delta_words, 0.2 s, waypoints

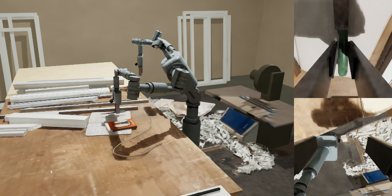R -63 656 2517, 0 100 0, 4 0 100, 87. L -228 784 1846, -1 100 0, -29 -1 96, 19. Base. Head 24 58. Camera 830, 0 34 94, 100 0 0

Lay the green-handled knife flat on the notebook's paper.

R right 0 L down 7 tipaway 0 close 13
